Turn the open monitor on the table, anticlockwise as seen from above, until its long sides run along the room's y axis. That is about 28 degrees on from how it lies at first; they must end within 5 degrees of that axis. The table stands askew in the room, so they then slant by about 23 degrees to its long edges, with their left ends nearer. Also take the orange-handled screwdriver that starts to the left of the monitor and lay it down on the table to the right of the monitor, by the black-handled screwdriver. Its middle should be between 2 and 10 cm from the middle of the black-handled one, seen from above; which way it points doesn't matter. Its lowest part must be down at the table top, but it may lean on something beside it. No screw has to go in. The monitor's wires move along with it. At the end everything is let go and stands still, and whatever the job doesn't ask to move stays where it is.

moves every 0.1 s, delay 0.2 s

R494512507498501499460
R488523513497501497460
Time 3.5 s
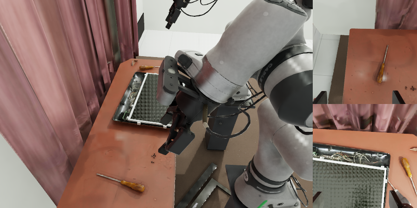C542 R511604512454589502504500600089e659555491 L498603330450586499507505600089e650555344

R478541524494502496460
R469554532493502495460
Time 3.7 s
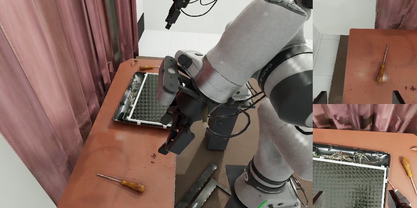C542 R511605512455589501504501600081e658554491 L498603330450586499507505600089e650555344

R463565539492502494460
R460570542492502492460
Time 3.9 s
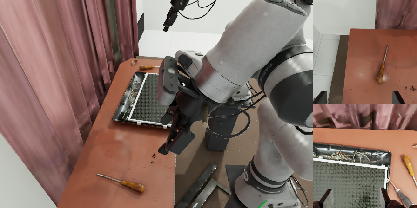C542 R508610515456590499506504600063e655550492 L498603330450586499507505600089e650555344

R457572542491501491460
R454571542490502491460
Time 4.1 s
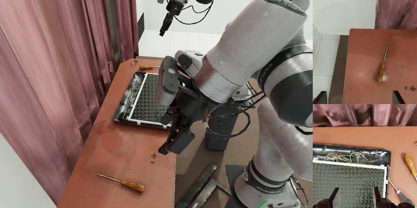C542 R504619521458591496508508599045e646543495 L498603330450586499507505600089e650555344

R451569545490502491469
R450570548491502491478
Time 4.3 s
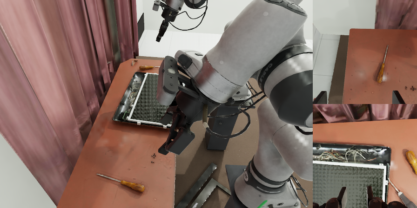C542 R500630526462592491509514599027e634536500 L498603330450586499507505600089e650555344

R450571550492502491487
R452569551494502491500
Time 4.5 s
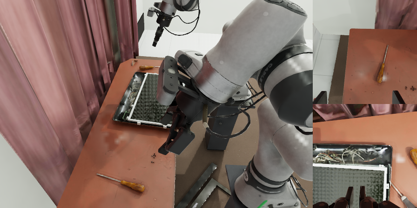C542 R495641530465592484511521597009e619531505 L498603330450586499507505600089e650555344

R461550543499501493500
R462552542501500492500
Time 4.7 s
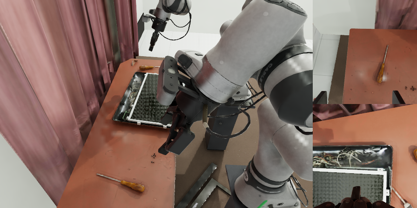C542 R489651535468592476514529595000e601529507 L498603330450586499507505600089e650555344

R461557539499500492500
R465563536496500492500
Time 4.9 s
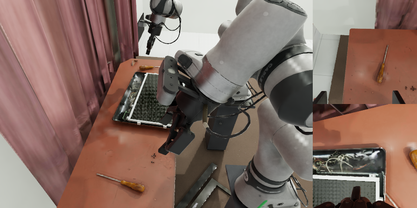C542 R485659541471592474517531593000e583530503 L498603330450586499507505600089e650555344

R470568536495500492500
R477563528495499492500
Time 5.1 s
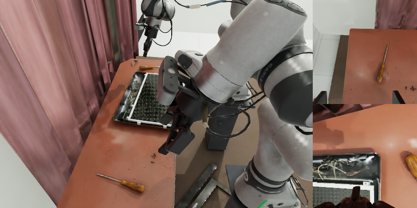C542 R480666545473592473519533593000e567534498 L498603330450586499507505600089e650555344

R481554520494500494500
R484538512496500497500
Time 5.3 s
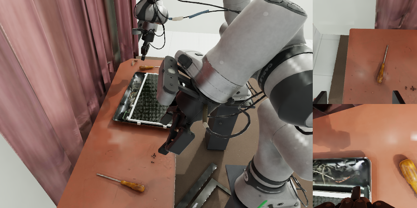C542 R477675550477593471521534592000e553541496 L498603330450586499507505600089e650555344

R486525507
R488512503
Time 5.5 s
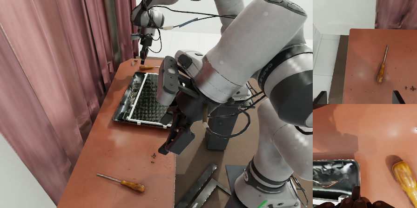C542 R476684552481593469523535591000e544548497 L498603330450586499507505600089e650555344

R490503501498499503500
R491498500498499503500
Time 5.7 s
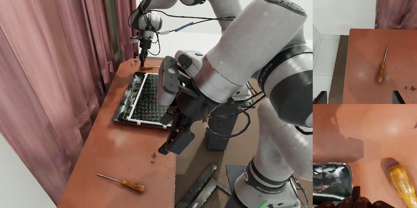C542 R476688554483593468524535590000e541551498 L498603330450586499507505600089e650555344

R493496500498499503500
R493497500498499503500
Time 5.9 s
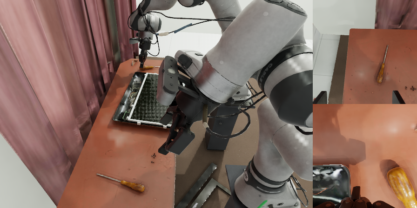C542 R475690554483593468524535591000e539552498 L498603330450586499507505600089e650555344

R494497499
R495498499
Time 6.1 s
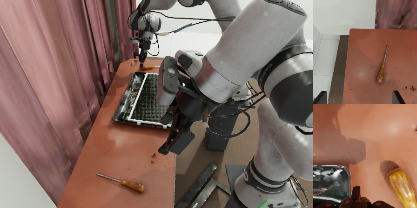C542 R474689554483593468523536591000e539553499 L498603330450586499507505600089e650555344

R497499499
hold
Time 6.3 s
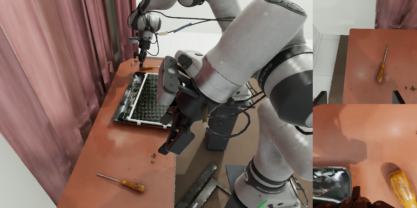C542 R474689554482593467522537590000e539553499 L498603330450586499507505600089e650555344

hold
hold
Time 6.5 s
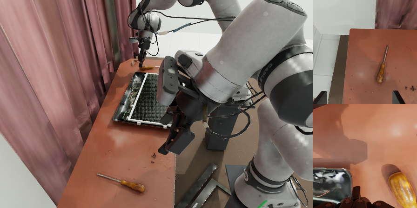C542 R473689554481592466522537590000e539553499 L498603330450586499507505600089e650555344

hold
hold
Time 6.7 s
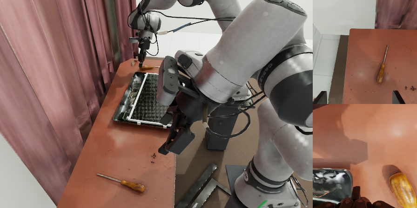C542 R473689554481592466522538590000e539553500 L498603330450586499507505600089e650555344

hold
R501512500
R501525500
R501533501
R502536504
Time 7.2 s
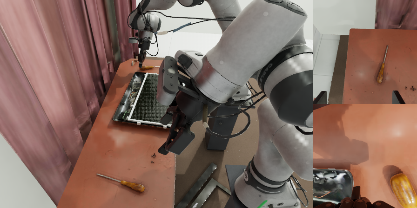C542 R473690553480592466521538590000e539553500 L498603330450586499507505600089e650555344

R499527503503501499500
R496517500503501499500
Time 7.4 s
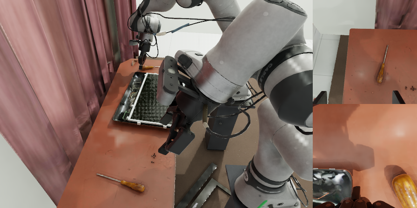C542 R473694552480591464521540589000e537555501 L498603330450586499507505600089e650555344

R492508493503500499500
R489503487
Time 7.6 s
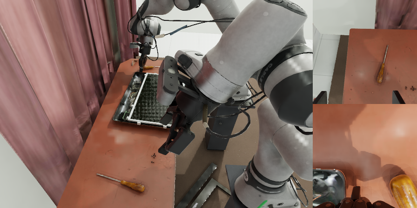C542 R474698552481591464522540589000e535557501 L498603330450586499507505600089e650555344

R488502483503501499500
R487502476
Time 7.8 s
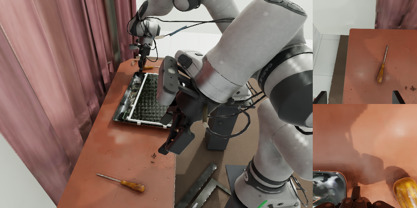C542 R473699551481591464521540589000e535558501 L498603330450586499507505600089e650555344

R484502472502501500500
R482502469501500501500
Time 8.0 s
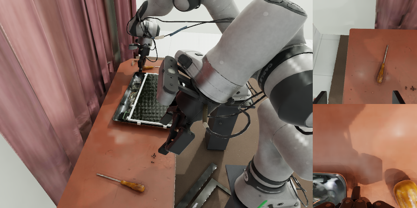C542 R472699551481592466521538590000e535558500 L498603330450586499507505600089e650555344

R480501465
R478501462499499502500
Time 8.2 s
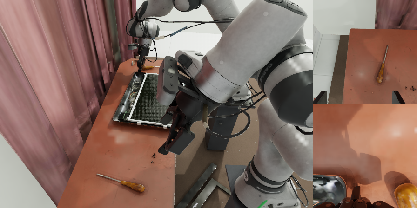C542 R471699551480592467521537591000e535558500 L498603330450586499507505600089e650555344

R500500500500500500500
R500500500
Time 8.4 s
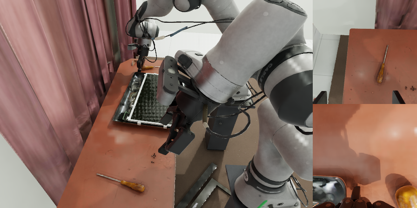C542 R470699551480593468520536591000e535558500 L498603330450586499507505600089e650555344

R503500501
R502499501
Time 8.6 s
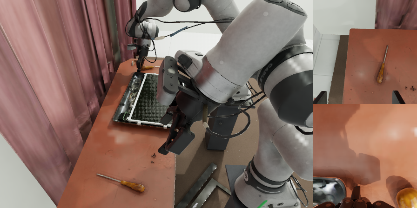C542 R470699551480593468520535591000e535558500 L498603330450586499507505600089e650555344

R502499501
R501499500
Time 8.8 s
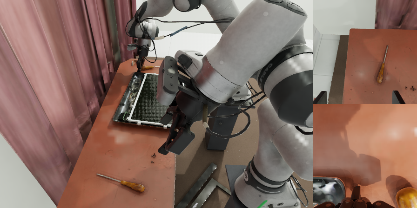C542 R470699551480593468520536591000e535558500 L498603330450586499507505600089e650555344

R502499499
R502499499
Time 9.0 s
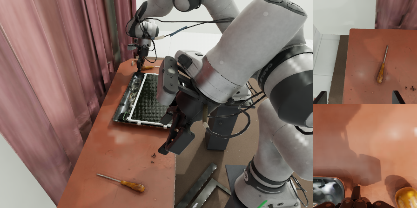C542 R470699551480593468521536591000e535558500 L498603330450586499507505600089e650555344

R502499500
R502499500
R502499500
R500498496
R497498492
R495498488
R494498486
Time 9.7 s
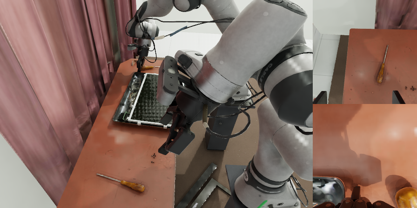C542 R470700551480593468520536591000e535558500 L498603330450586499507505600089e650555344

R491498482499501499500
R489498478498501499500
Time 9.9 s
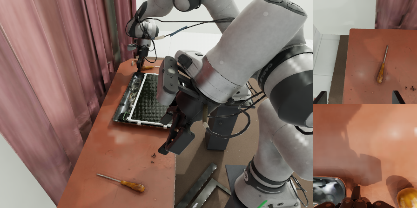C542 R470700550480593468520536591000e535558500 L498603330450586499507505600089e650555344

R486498474
R482498471498500500500
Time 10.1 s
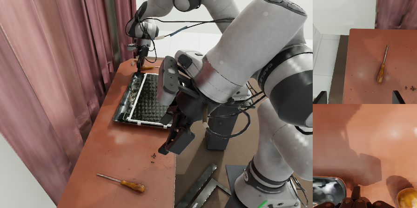C542 R470700550480593468520536591000e535558500 L498603330450586499507505600089e650555344

R479498468498500501500
R478498467498499501500
